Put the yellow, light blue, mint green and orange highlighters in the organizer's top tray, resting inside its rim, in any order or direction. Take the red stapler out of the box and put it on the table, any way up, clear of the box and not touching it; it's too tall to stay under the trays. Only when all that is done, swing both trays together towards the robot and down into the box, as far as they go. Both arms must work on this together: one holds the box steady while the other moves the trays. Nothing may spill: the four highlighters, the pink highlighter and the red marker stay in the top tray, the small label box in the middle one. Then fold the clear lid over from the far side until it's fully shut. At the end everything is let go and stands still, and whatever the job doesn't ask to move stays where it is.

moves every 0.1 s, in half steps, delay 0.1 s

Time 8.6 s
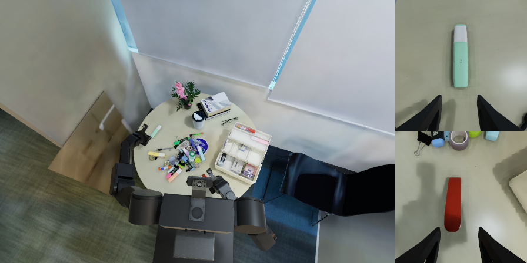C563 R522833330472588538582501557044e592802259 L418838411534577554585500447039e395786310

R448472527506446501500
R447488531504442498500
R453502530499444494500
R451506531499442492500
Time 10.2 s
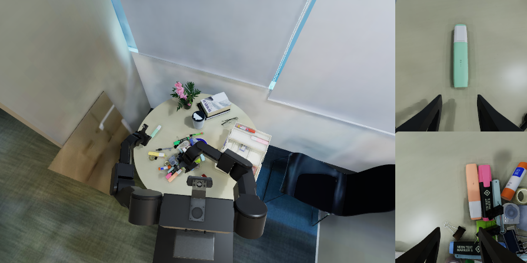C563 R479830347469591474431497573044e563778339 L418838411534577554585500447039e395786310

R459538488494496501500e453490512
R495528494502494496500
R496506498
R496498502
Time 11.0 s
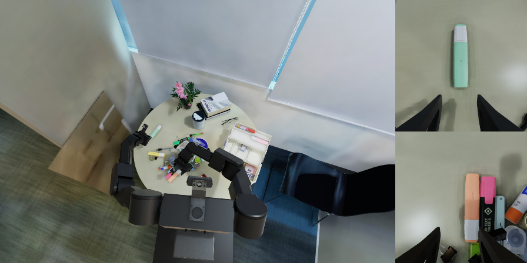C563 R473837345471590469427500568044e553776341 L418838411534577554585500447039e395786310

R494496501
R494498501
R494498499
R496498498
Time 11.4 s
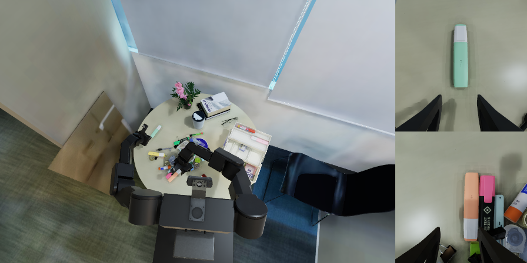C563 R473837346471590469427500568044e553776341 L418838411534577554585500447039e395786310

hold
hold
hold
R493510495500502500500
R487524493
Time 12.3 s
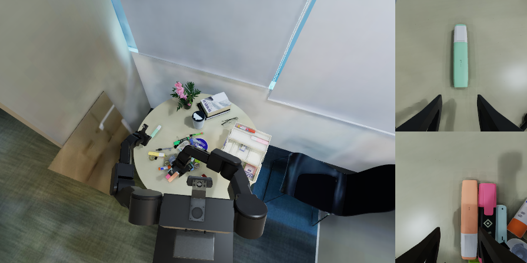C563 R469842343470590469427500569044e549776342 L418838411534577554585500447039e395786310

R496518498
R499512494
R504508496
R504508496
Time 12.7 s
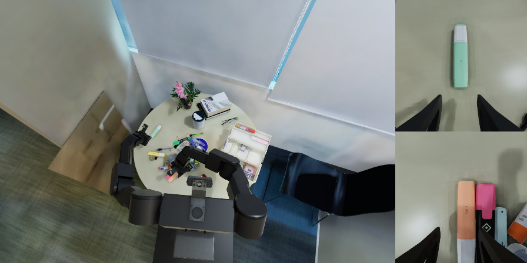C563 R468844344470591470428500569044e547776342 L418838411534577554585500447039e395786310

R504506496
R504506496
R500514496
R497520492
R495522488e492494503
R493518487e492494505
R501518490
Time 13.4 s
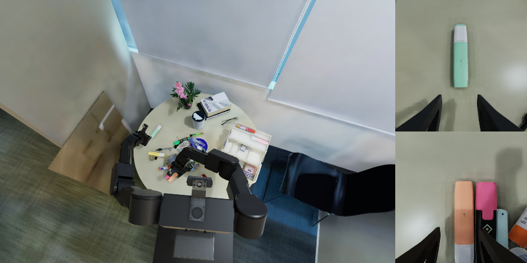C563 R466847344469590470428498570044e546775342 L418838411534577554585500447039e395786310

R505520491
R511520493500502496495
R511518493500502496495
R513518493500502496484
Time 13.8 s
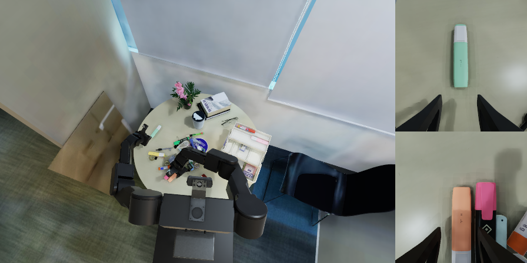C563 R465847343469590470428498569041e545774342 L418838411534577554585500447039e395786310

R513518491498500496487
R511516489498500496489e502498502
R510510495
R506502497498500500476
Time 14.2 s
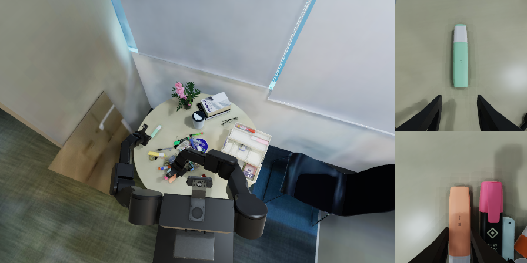C563 R465849342470591470428499569024e544775342 L418838411534577554585500447039e395786310

R504500502500500500477
R507478505500500500478
R504458504500500500478
R511428509500504502478
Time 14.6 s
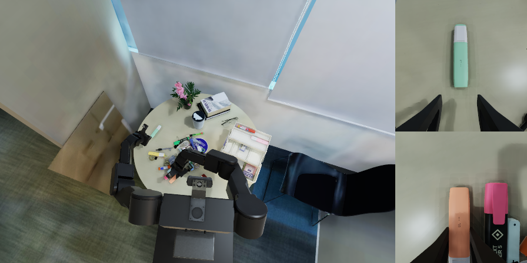C563 R467848341472591469428501570022e546774342 L418838411534577554585500447039e395786310

R513404513503506506490
R549410526505516508490
R585428534505524506490e621472503
R614440540504528504490e638470494
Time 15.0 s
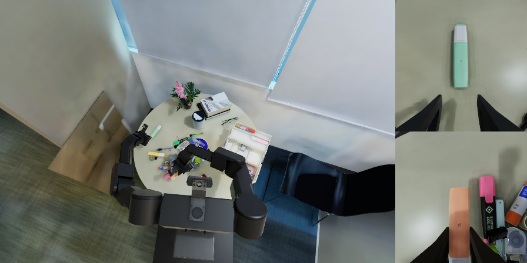C563 R473834344469591472435501576022e558772343 L418838411534577554585500447039e395786310

R614438540504528502490
R601432533504528504490
R599432531505528506490
R603432533505530506490
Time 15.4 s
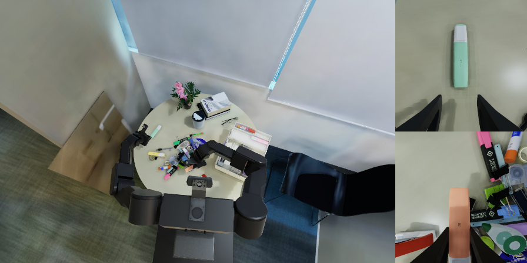C563 R496824352464591480454501589022e583767339 L418838411534577554585500447039e395786310

R608434536504530504490
R606432535504530504490
R604432535506530501490
R606434535504530502490
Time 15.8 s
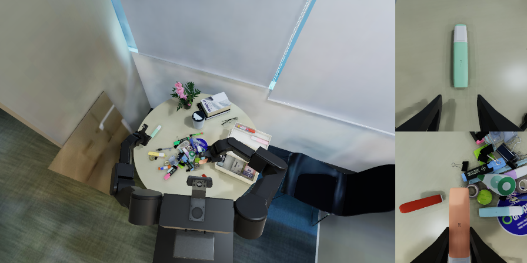C563 R519814359460591490475499597022e604759331 L418838411534577554585500447039e395786310

R606436537504530504490
R610444540506532501490e569460440
R612450538504532502490e561464438
R610462538502532504490
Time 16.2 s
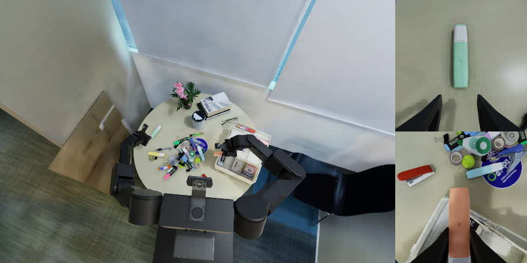C563 R541804366459591502497497600022e619750320 L418838411534577554585500447039e395786310

R616476540500534502490
R625482545500538502490
R629484547502538502490
R629486547502538500490
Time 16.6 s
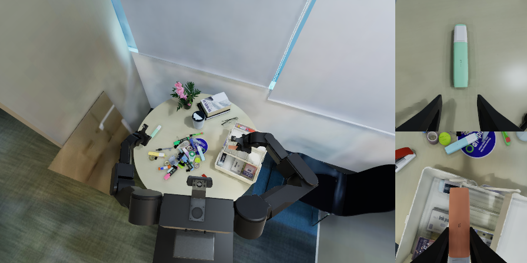C563 R563799373460591511518496598022e627744310 L418838411534577554585500447039e395786310

R629486547502536500490
R616500542502532502490
R608512542502530500490
R570530524500518500490e497516494
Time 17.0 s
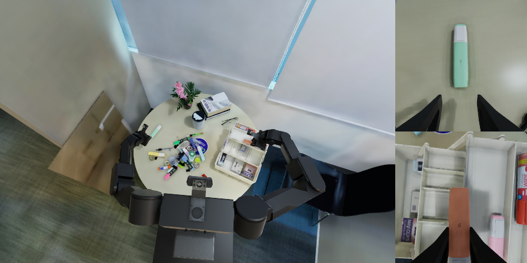C563 R585799381463590520538495592022e631741304 L418838411534577554585500447039e395786310

R539538511500508500490e496524498
R506528503
R492514503
R483502508
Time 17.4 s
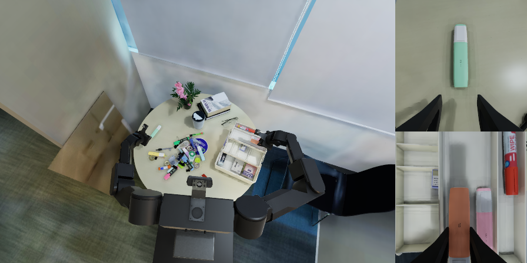C563 R595804382466591523544494590022e631742302 L418838411534577554585500447039e395786310

R484500505
R484500505
R486500505
R486502505
R492500503
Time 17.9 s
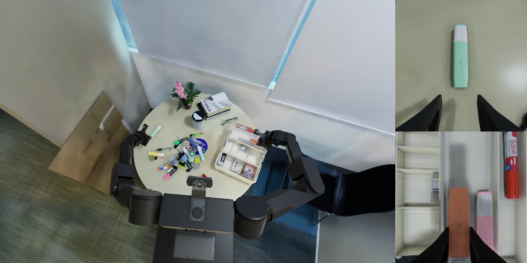C563 R594804383465591523543494590022e631743303 L418838411534577554585500447039e395786310

hold
hold
hold
R502510502
R504520502
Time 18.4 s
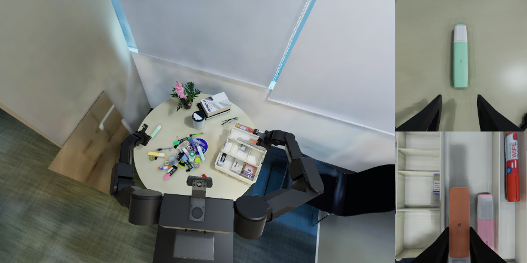C563 R593804383464590523543494590022e631743304 L418838411534577554585500447039e395786310

R506530503
R504532502
R504528504
R506528501
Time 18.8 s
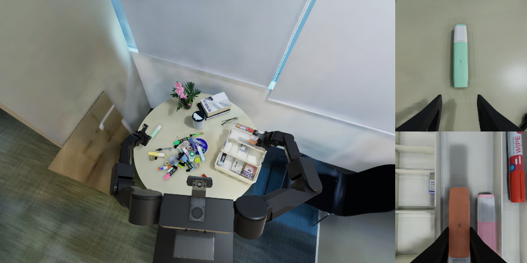C563 R593809384464590523543494590022e630745304 L418838411534577554585500447039e395786310

R506518499
R504510500
hold
hold
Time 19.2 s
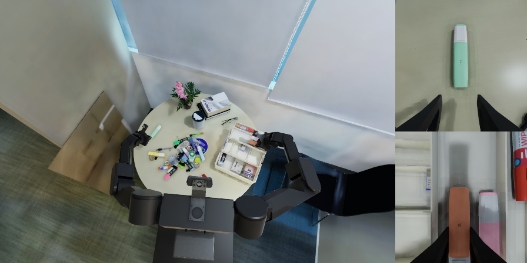C563 R594811384464590523543495590022e629746305 L418838411534577554585500447039e395786310

R502500502500500500514
R502502502500500500509
R502502502500502500508
hold
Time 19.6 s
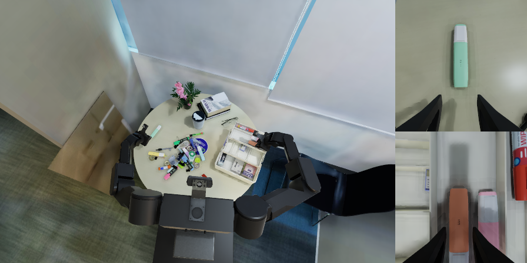C563 R594812384464590523544495590031e629746305 L418838411534577554585500447039e395786310

R502480496
R505460493
R494446497502504500500
R482436502504506498500
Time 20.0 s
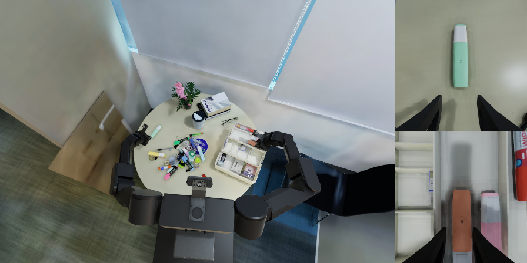C563 R593809384463591521545497589031e629746305 L418838411534577554585500447039e395786310

R440456503502512498500
R402482509500518498500
R368498502498514500500
R345508500496514504500
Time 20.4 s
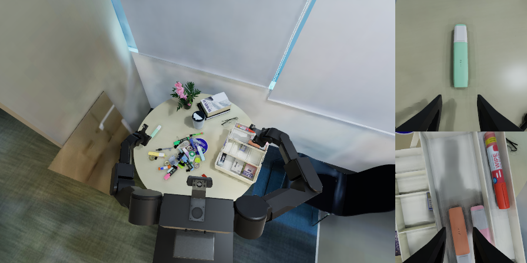C563 R585802388471591528560494579031e629746305 L418838411534577554585500447039e395786310

R339510497496512504500e450568545
R349506500496514504500e442568549
R356500505498516504500
R360496507498518502500
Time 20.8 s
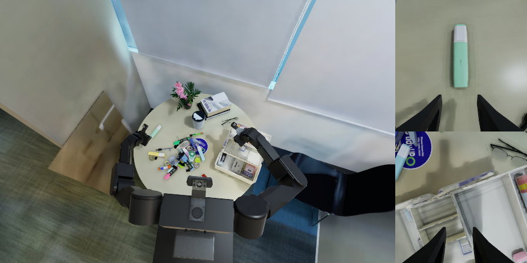C563 R559805390476592529573498568031e619758314 L418838411534577554585500447039e395786310

R361512493498518502500
R361530478498518502500
R377554451494518503500
R390566438494520503500e427554519
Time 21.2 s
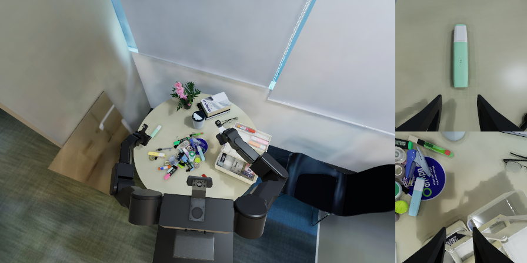C563 R535808392482593533585498552031e604769324 L418838411534577554585500447039e395786310

R407576426494520501500e434550508
R413578424494518499500
R422582439494514503500
R434588454494508503500
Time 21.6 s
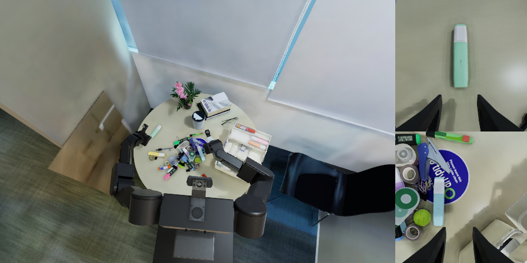C563 R518822380488593534593499536031e590780326 L418838411534577554585500447039e395786310

R472574484496506498500
R496560502496504496500e482508502
R507532505e495496507
R504514498
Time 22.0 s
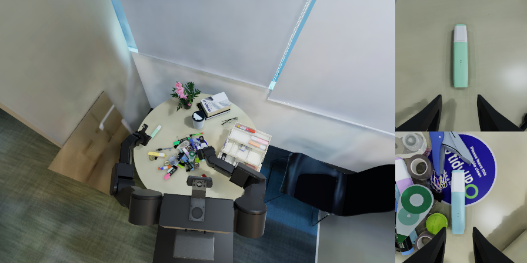C563 R511835377488594533595501533031e582786324 L418838411534577554585500447039e395786310

hold
R498496504
R498496502
R498496502
R500498502
R498498502
hold
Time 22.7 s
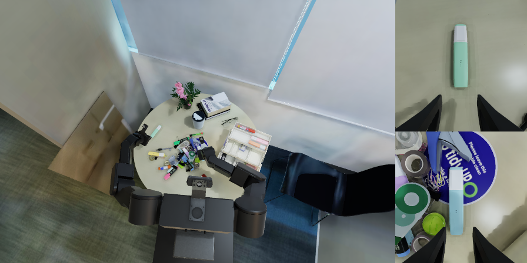C563 R512836377489594532595500532031e582786324 L418838411534577554585500447039e395786311

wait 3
R493520509 L509514513
R486538517 L518528524
R488550517 L525538528
R493554515 L522540524
R503552512 L512542517
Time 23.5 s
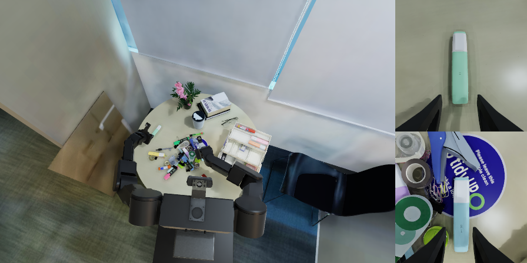C563 R508841381487593534594500534031e578787325 L421842416534576555585501447039e398786316

R505550506 L509538515
R504538500 L507528509
R503528494 L504520504
R503518494 L500510500
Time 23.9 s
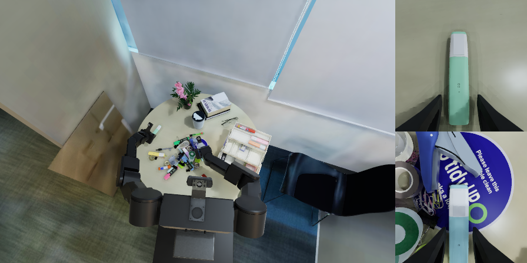C563 R508847384489593534594499533031e575788326 L424848419534576555585500447039e401785321

R503512492 L498506500
R501510492 L500504500498500500495
R501510490 L502504500498500500495
R501510490 L502502500500500500489
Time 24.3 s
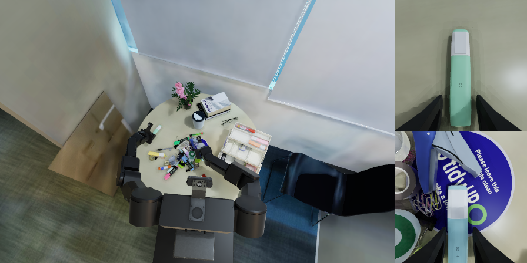C563 R508848384489594534594499533031e575788325 L423848419534577555585500447036e401785322

R501510490 L502502500500500500492
R501508492498500500491 L502504498500500500491
R502504498500500500491
R502502500500500500473 L500504498500500500476
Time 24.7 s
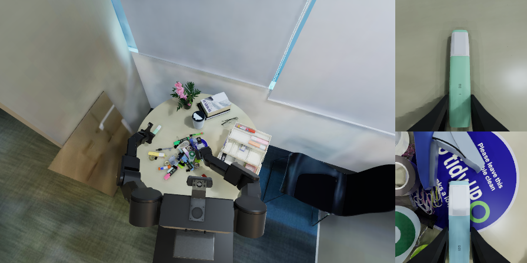C563 R508849383489594533594500533025e575789325 L423848419534577555585500447024e402785322

R502502500500500498477 L500504498498500500477
R502482500500500498478 L500504498498500500478
R500460500500498500478 L500504500500500500478
R503428506504496500478 L500504498500500500478
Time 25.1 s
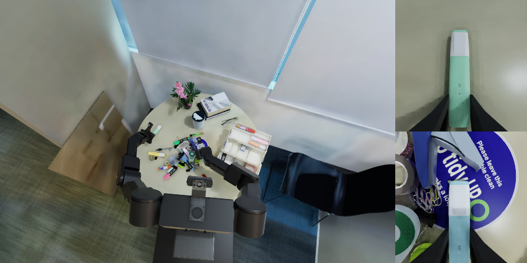C563 R508848382489595530595501532022e575788325 L423848419534577555585500447022e402785322

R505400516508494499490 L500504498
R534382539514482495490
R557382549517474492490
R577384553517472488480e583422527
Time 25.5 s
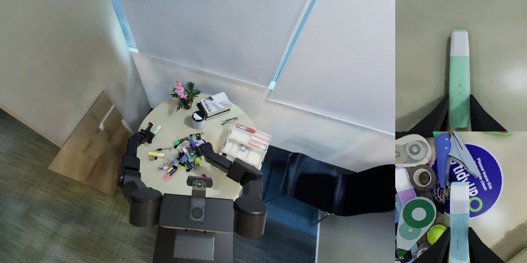C563 R509832384488594531592499540010e580782329 L423848419534576555585500447022e402785322

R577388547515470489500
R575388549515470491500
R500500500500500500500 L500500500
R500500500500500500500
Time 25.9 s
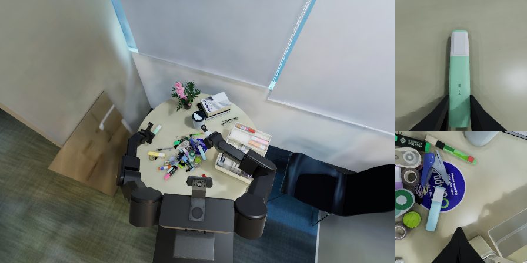C563 R522815393488592536583490554000e592770333 L423848419534576555585500447022e402785322

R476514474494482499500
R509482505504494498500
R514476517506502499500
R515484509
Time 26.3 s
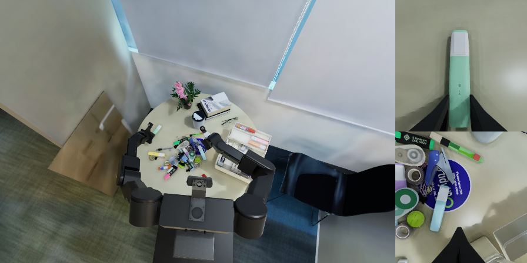C563 R518818390486594532581492558000e591770333 L423848419534577555585500447022e402785322

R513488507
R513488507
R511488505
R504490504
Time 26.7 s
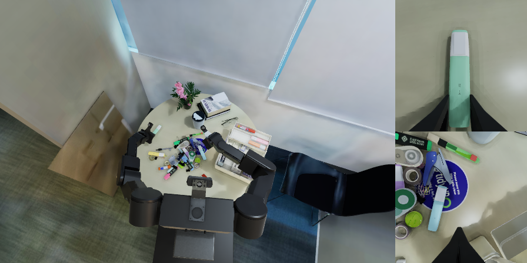C563 R519817390486593533581492558000e592770333 L423848419534577555585500447022e402785322

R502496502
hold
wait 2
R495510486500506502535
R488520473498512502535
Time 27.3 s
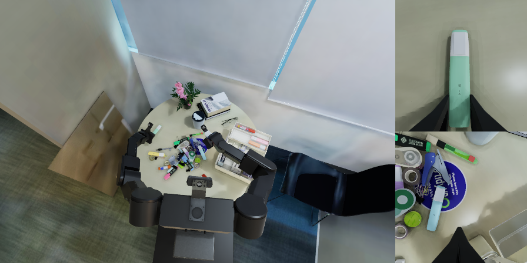C563 R520816391487593534582491557004e592770332 L423848419534577555585500447022e402785322

R473546442493518507527
R458568415489524511507
R447582422489520511500
R436582441491512511500e454554478
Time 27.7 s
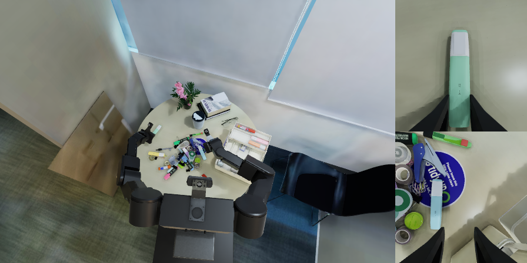C563 R521823383490593535591494540034e591776328 L423849419534577555585500447022e402785322

R455568474495506507500e461532493
R479562490492500501500
R493546495494502499500
R489530491494502499500
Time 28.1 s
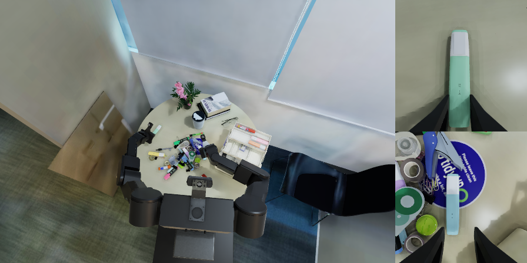C563 R515832381488593535593498537034e586782326 L423849419534577555585500447022e402785322

R481518486
R481516488
R485516487
R485516487
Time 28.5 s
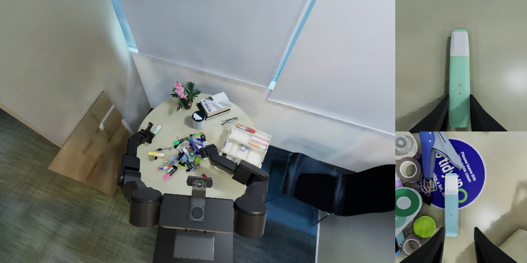C563 R515833381488593535593498536034e585782326 L423849419534577555585500447022e402785322

R489514489
R493510493
R498504496
hold
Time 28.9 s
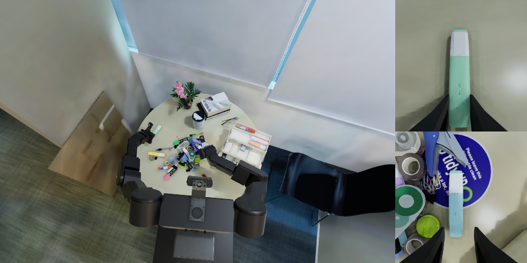C563 R513835379488594533593498537034e584783326 L423849419534577555585500447022e402785322

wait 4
R493520507
R487542511
R489556511
R495556511
